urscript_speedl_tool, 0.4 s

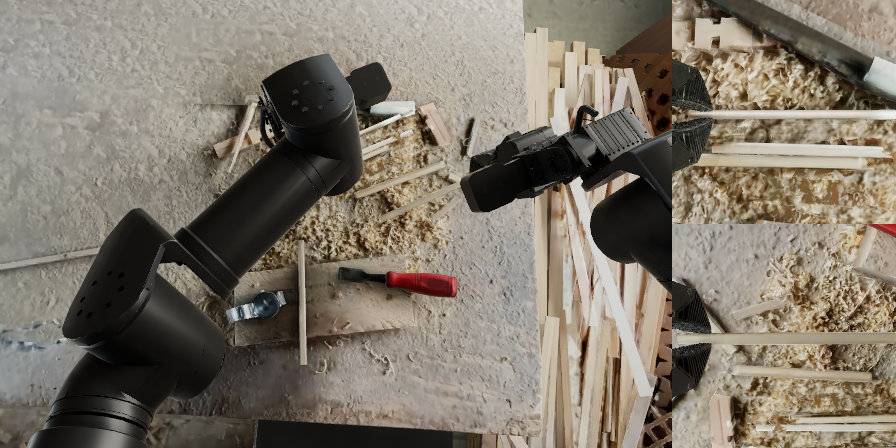R 222 677 221, -20 96 18, -39 -24 89, 9. L -61 730 281, -4 100 8, 42 9 -90, 7. Camera 761, -1 98 21, 100 2 0

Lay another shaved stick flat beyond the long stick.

speedl(in_tool([0.000, 0.000, 0.000, 0.00, 0.00, 0.00]), a=5) # right
rq_move(255) # right
speedl(in_tool([-0.003, -0.001, -0.016, 0.00, 0.00, 0.00]), a=5) # left
rq_move(255) # left
